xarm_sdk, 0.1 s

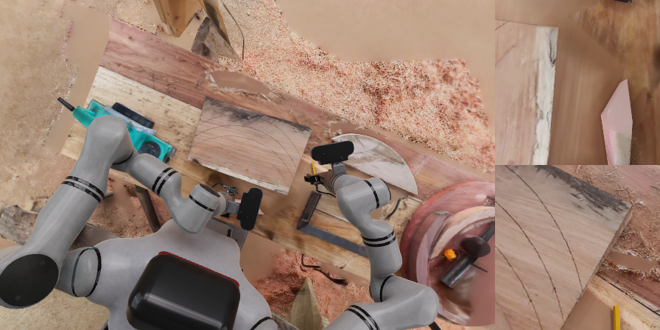R 313 -250 82, 0 0 -100, 57 -82 0, 63. L 134 -38 87, -12 -21 -97, -98 -12 15, 53. Camera 322 -4 920, -8 -4 -100, 39 -92 0
right.set_servo_cartesian([312.6, -250.1, 82.1, -179.7, -0.1, 34.8])
right.set_gripper_position(839)
left.set_servo_cartesian([133.5, -37.6, 87.4, 171.1, -10.8, -81.1])
left.set_gripper_position(698)

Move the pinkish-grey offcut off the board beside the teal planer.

right.set_servo_cartesian([312.5, -250.1, 82.0, -179.7, -0.1, 34.8])
right.set_gripper_position(850)
left.set_servo_cartesian([129.3, -49.3, 77.3, 171.0, -11.1, -81.4])
left.set_gripper_position(686)
